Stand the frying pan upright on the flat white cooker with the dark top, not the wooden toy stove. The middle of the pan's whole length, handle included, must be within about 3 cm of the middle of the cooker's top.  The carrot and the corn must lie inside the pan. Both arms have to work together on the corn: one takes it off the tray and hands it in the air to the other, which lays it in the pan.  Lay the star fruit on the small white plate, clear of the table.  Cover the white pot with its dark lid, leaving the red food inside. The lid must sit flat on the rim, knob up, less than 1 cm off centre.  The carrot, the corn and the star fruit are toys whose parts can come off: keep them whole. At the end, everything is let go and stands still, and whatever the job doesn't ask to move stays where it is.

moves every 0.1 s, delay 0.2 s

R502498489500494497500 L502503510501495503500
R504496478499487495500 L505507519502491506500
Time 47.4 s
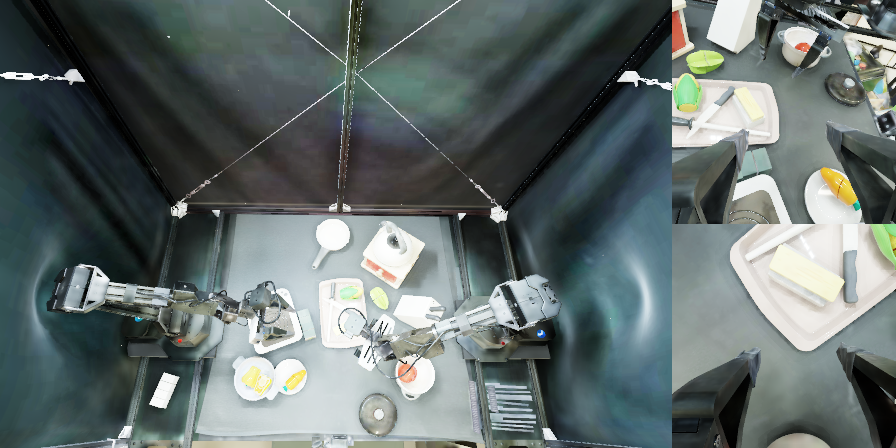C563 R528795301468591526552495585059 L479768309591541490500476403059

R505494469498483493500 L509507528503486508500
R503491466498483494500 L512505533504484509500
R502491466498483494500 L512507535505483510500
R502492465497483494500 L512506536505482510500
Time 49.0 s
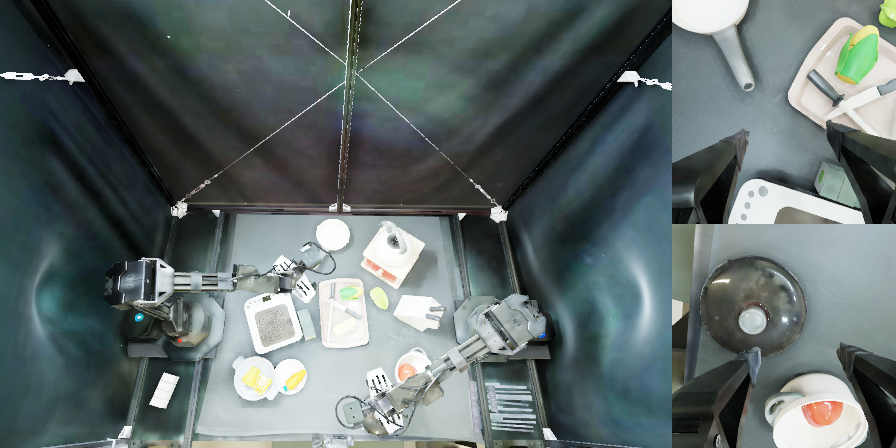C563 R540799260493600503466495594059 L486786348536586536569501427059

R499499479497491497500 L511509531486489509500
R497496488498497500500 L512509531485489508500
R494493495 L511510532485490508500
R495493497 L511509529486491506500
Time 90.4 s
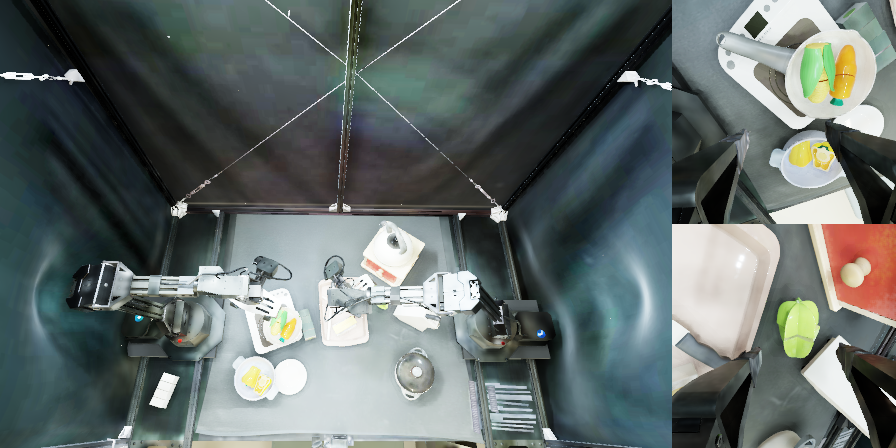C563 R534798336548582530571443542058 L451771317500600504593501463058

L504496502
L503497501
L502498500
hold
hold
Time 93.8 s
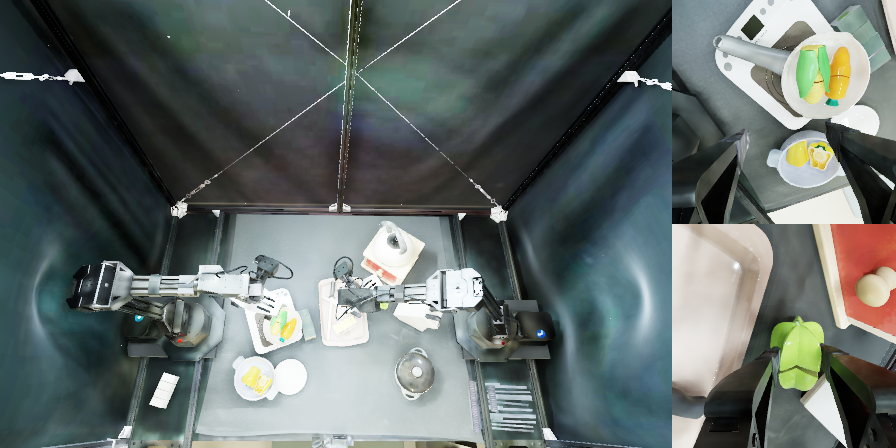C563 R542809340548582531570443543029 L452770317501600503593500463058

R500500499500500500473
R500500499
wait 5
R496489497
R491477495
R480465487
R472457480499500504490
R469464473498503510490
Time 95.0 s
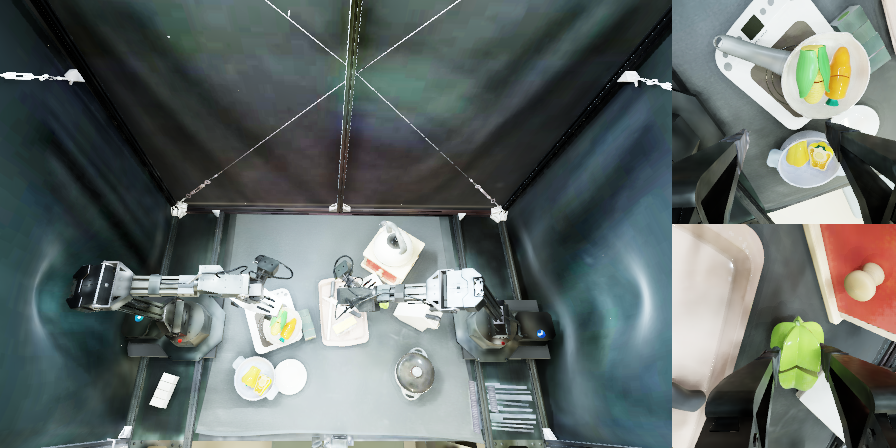C563 R541805339550581531570442541028 L452770317501600503593500463058

R468474470497506516490
R468484469497508520490
R467489469497508521490
R467491468497508522490
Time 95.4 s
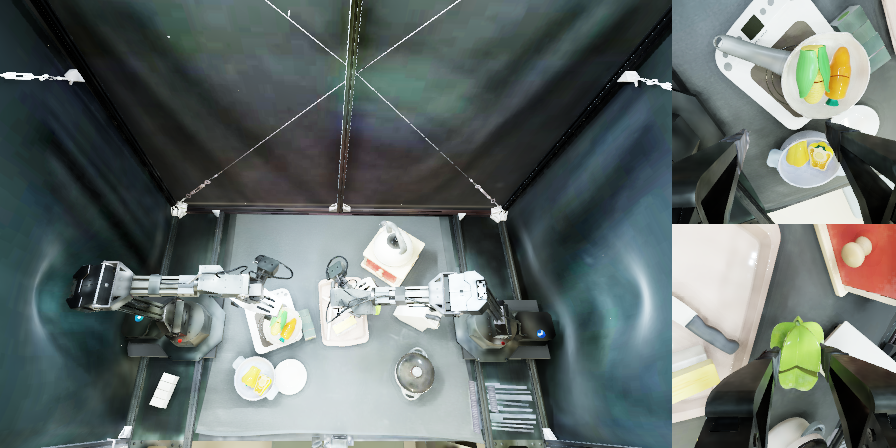C563 R532795331542587526578450537028 L452770317501600503593500463058

R467491467497508522490
R466491467496508522490
R468493467496508521490
R469495467496508520490
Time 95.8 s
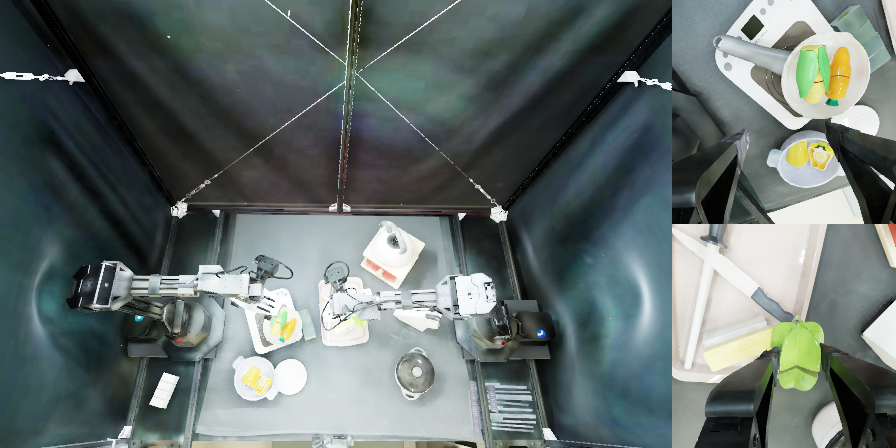C563 R522793321523596519592473527028 L452770317501600503593500463058

R471496467497508520490
R472497467497508520490
R472497466497507520490
R471497467497507520490
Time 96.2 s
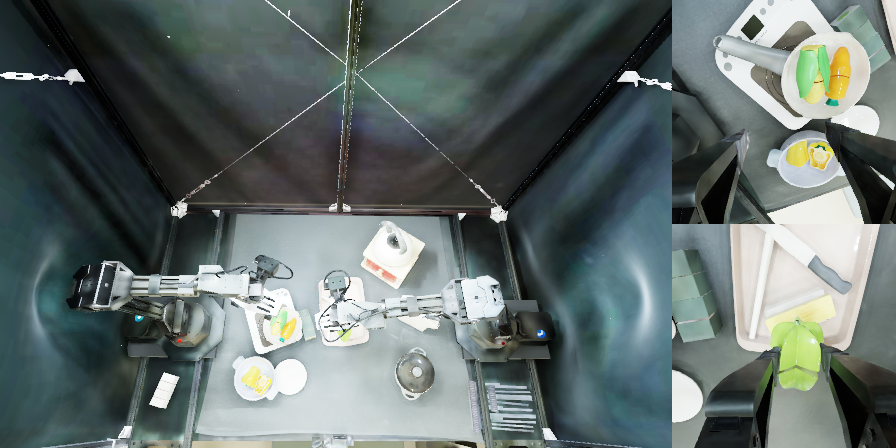C563 R512792311501599514599497515028 L452770317501600503593500463058

R472498467497507519490
R472498467497507519490
R471498468497507520490
R472498467498507520490
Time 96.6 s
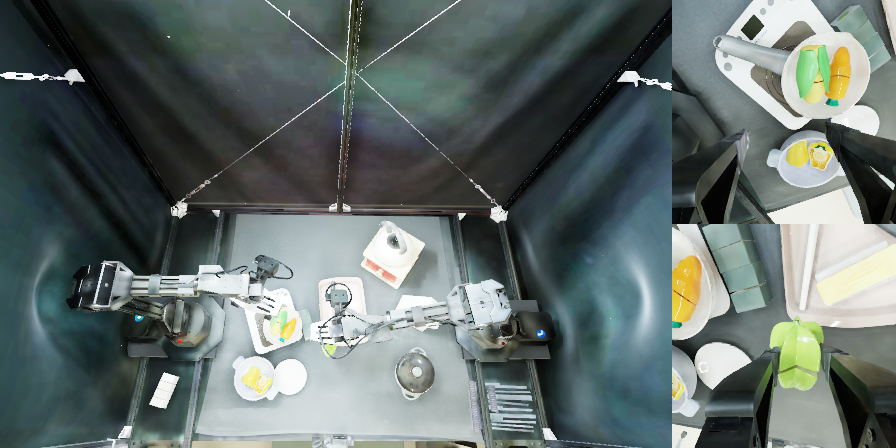C563 R502791301480597511598520502028 L452770317501600503593500463058

R472500467498506520490
R472501467498506520490
R472503467498506520490
R472512470499505516490
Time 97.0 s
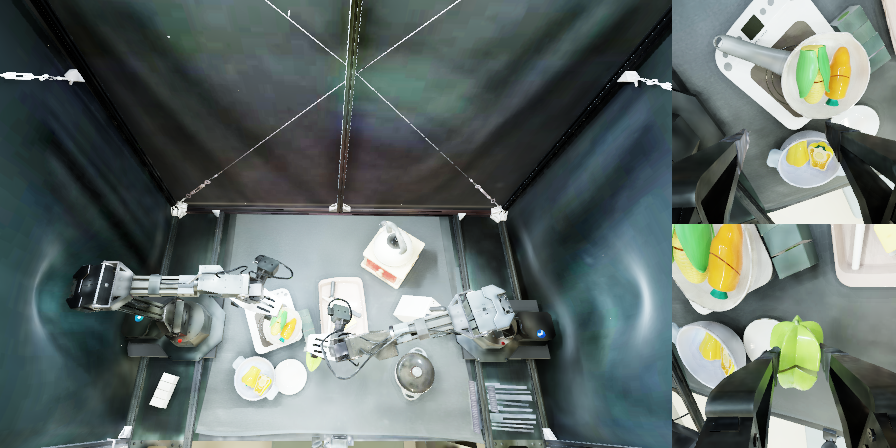C563 R493790291458590511589543488028 L452770317501600503593500463058

R472519472500503513490
R476527481501500507490
R476529487501497503490
R480528494501497501490
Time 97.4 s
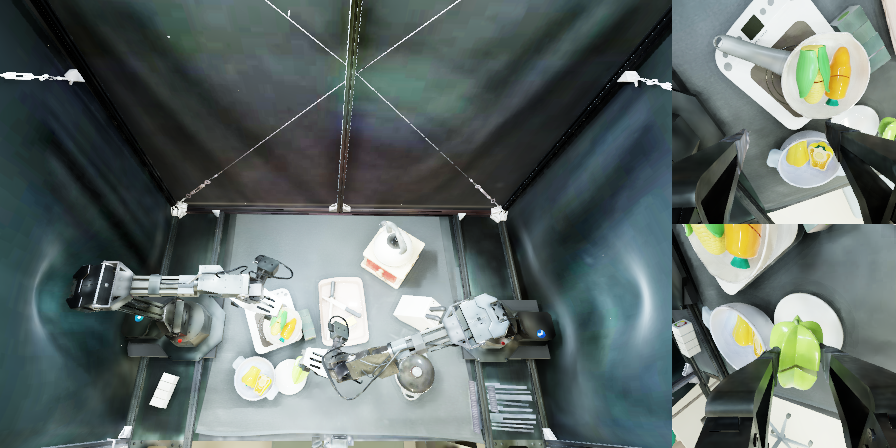C563 R484794282444581514578558478028 L452770317501600503593500463058

R484526497
R486519500
R487515502
R490509501
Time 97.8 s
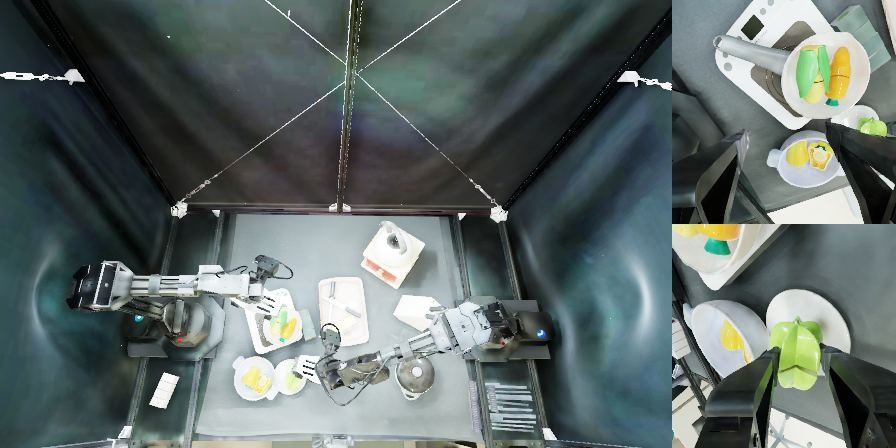C563 R479803279442581513578559480028 L452770317501600503593500463058

R493505501
R494501500
R495500500
R495500500
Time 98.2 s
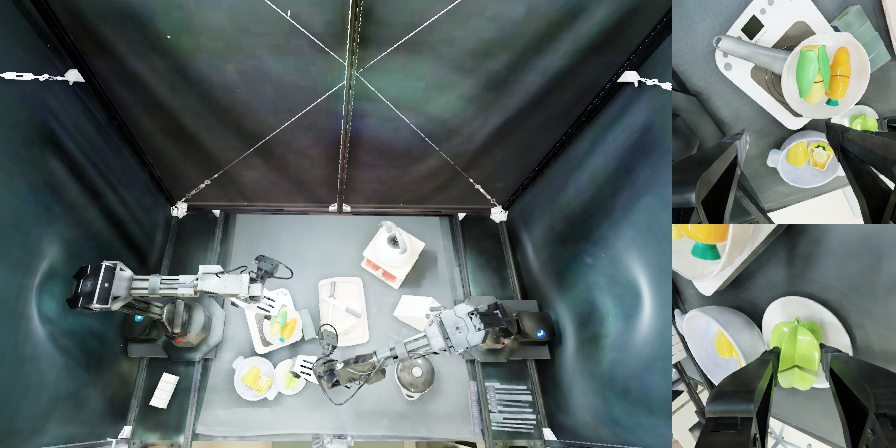C563 R478806280442581513578559480028 L452770317501600503593500463058

R496500500
R498500500501499500519
R499501500501499500519
R500499500501500500516
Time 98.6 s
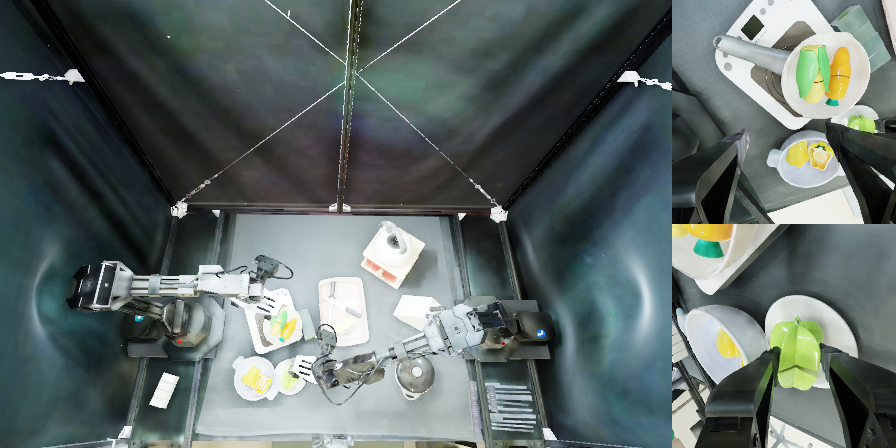C563 R477806280442580513578560480029 L452770317501600503593500463058

hold
hold
hold
hold
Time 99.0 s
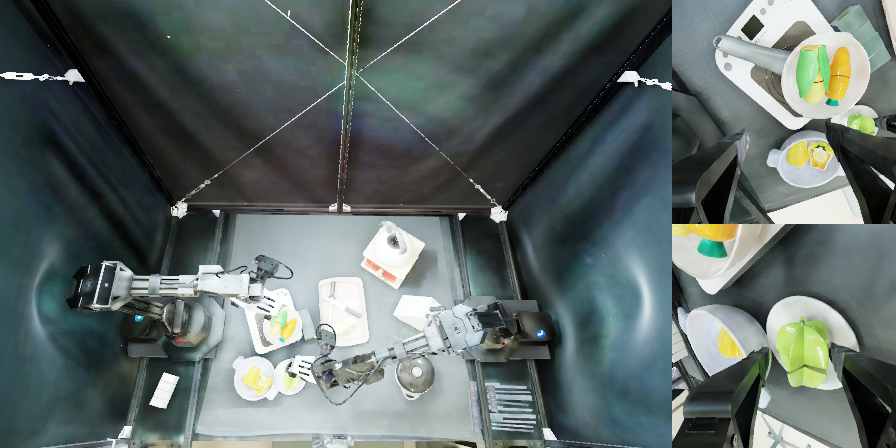C563 R476806280442580513578560481046 L452770317501600503593500463058

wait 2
R506492497
R513484496
R519466494500499501513
R524452491499499501513
R523446490499499501507
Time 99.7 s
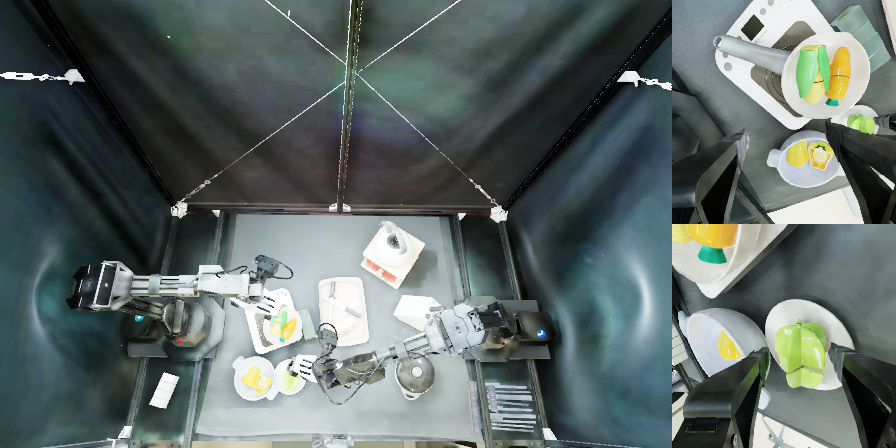C563 R478804281442580514578559480048 L452770317501600503593500463058

R520447491
R516458493
R512466494
R508478495
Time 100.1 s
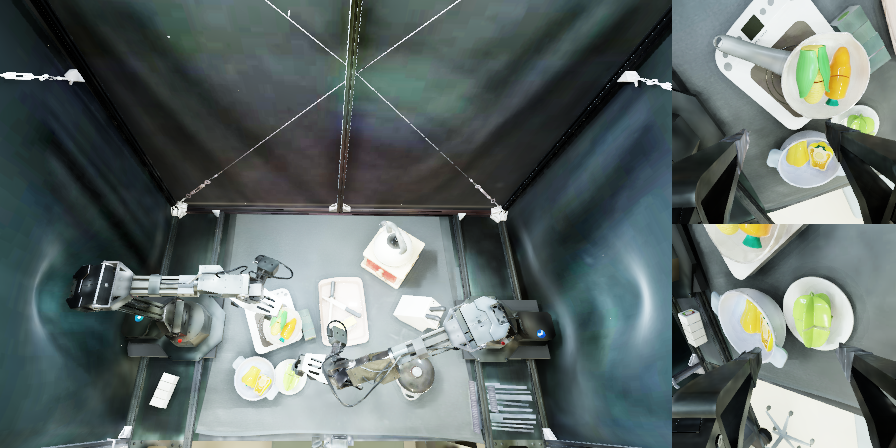C563 R484788279442580514577560479058 L452770317501600503593500463058

R504486495
R502489494
R501491494
R501489494
